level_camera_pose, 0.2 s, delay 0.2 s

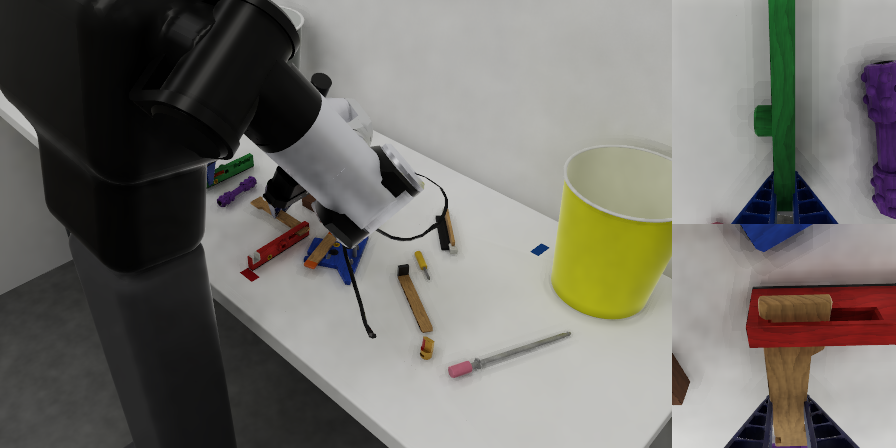R -116 791 1039, -27 93 26, -69 0 -72, 21. L -277 801 1170, 12 99 11, 69 0 -72, 12. Camera 822, -1 62 78, 100 1 0
R471698510473593526431500428021 L431700542512599511569500428012

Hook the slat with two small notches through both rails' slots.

R471698510473593526431500428008 L435686530513598513570500428000
